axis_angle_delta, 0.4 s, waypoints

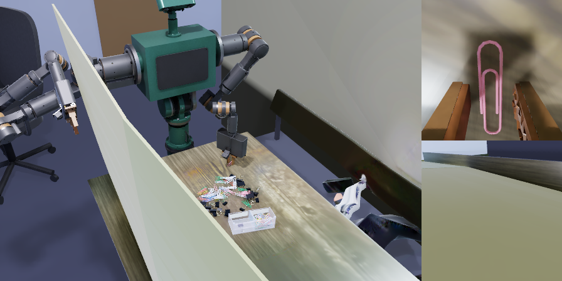R 269 -496 380, 77 2 -64, -64 2 -77, 72. L 280 132 12, 1 -1 -100, -91 -42 0, 19. Camera 1501 -622 1108, -73 39 -56, 47 88 0

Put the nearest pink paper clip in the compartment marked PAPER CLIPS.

right rotation: 0.74 -0.48 -0.47 0.1; gripper: 7.1
left position: 0.0 0.0 -0.1; gripper: 0.7
